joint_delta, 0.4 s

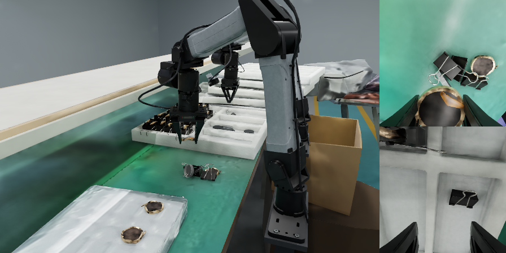R joints -31 107 86 -71 -2 -36, 294 -402 114, 0 3 -100, 8 -100 -3, 51. L joints -24 100 78 -66 0 44, 294 99 106, 2 0 -100, -93 -36 -2, 41. Camera 1 836 411, 34 -88 -32, -93 -36 -1

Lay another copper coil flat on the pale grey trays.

R578459463487490516499 L610457418532515594495
